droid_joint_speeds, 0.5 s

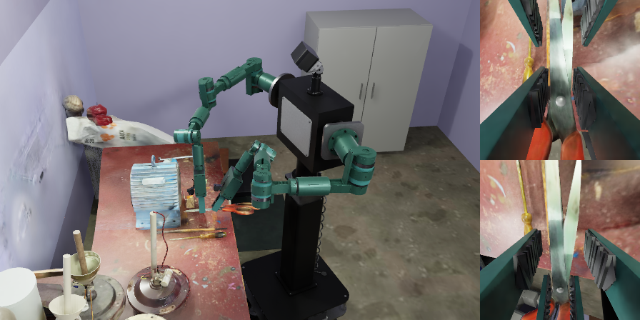R joints -4 103 5 -23 91 72 69, 513 65 84, 8 30 -95, -30 -90 -31, 41. L joints -5 91 14 -101 -60 95 -94, 462 84 85, 60 5 -80, -32 -90 -30, 23. Torso joints 61. Base. Head -19 52. Camera 959 1448 1306, -33 -75 -56, -91 41 0

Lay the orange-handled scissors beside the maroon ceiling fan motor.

[0.09, -0.15, -0.02, -0.30, 0.06, 0.06, 0.16, 0.55, 0.00, 0.00, 0.00, 0.00, 0.00, 0.00, 0.01, 1.00, 0.000, 0.000, 0.000, 0.002, 0.00, 0.00]
